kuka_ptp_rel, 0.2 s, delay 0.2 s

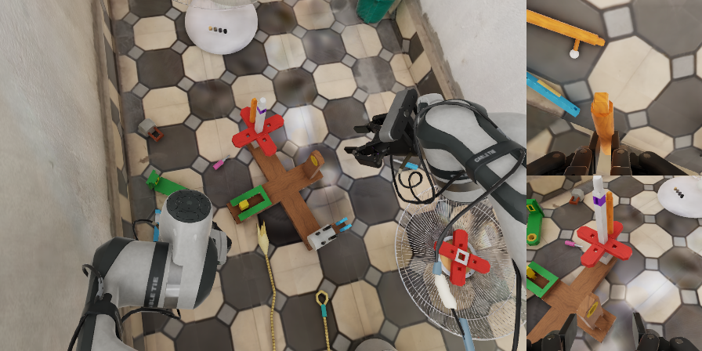R joints -18 -4 6 -135 56 136 -104, 565 -229 273, 41 49 -77, 77 -64 0, 60. L joints -13 -12 11 -151 19 123 43, 339 252 166, -26 24 -93, -84 -54 9, 15. Camera 308 115 1003, 27 -14 -95, -21 -97 8

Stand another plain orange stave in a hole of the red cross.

R: GRIP(60.1)
L: PTP_REL {A1 -0.98, A2 1.11, A3 0.84, A4 3.05, A5 -5.09, A6 1.10, A7 4.42}
L: GRIP(0.1)
